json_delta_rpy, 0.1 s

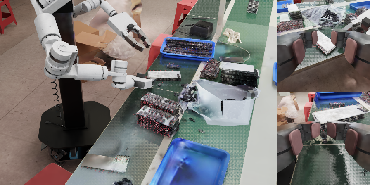R 492 -300 32, 47 77 -44, 85 -53 -2, 19. L 491 -157 172, 58 -67 -46, -77 -64 -4, 47. Base. Camera 197 -2036 1131, 11 82 -56, 99 -13 0

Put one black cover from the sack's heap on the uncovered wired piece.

{"left": {"grip": 0.44}}
